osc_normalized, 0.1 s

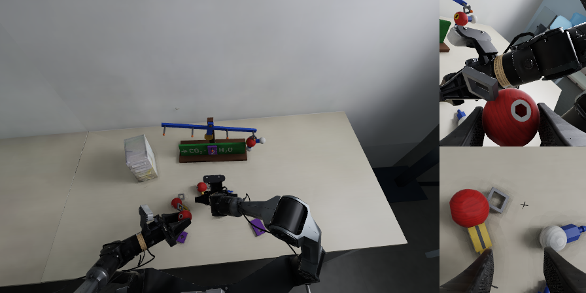R 294 -15 63, 51 5 -86, 0 -100 -6, 44. L 161 94 214, 45 -87 -18, -68 -47 57, 45. Camera -87 -25 983, 56 -3 -83, -9 -100 -3

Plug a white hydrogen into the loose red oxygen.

[-0.043, -0.017, -0.005, 0.012, 0.071, -0.075, 0.12, 0.000, 0.000, 0.000, 0.000, 0.000, 0.000, 1.00]
